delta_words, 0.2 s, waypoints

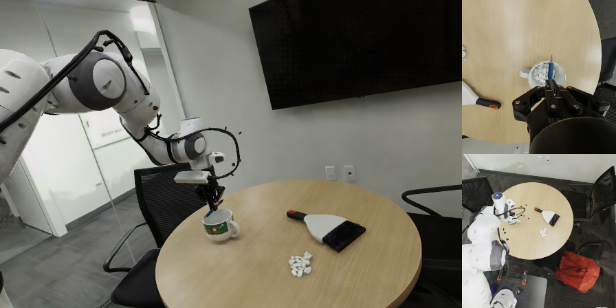R -168 426 927, -2 100 3, -88 -3 48, 10. Camera 560, -6 25 97, 97 23 0

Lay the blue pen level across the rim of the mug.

R right 2 down 26 away 7 tipnear 2 ccw 1 tipright 1 close 10
